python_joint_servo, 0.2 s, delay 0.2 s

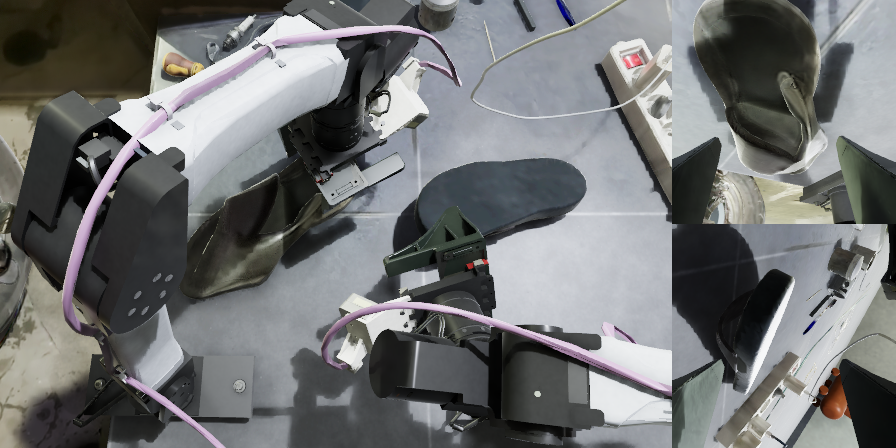R joints 85 45 22 -42 51 -37, 157 -116 115, 80 20 -57, 53 23 82, 86. L joints -38 109 84 -67 -1 21, 256 50 87, -2 3 -100, -86 -52 0, 87. Camera 1 -3 714, 29 4 -96, 1 -100 -4
right.servo_j([1.479, 0.787, 0.386, -0.725, 0.886, -0.646])
right.gripper.move(0.086)
left.servo_j([-0.655, 1.899, 1.466, -1.167, -0.010, 0.367])
left.gripper.move(0.087)

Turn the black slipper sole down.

right.servo_j([1.470, 0.777, 0.380, -0.733, 0.864, -0.680])
right.gripper.move(0.087)
left.servo_j([-0.660, 1.917, 1.487, -1.165, -0.004, 0.382])
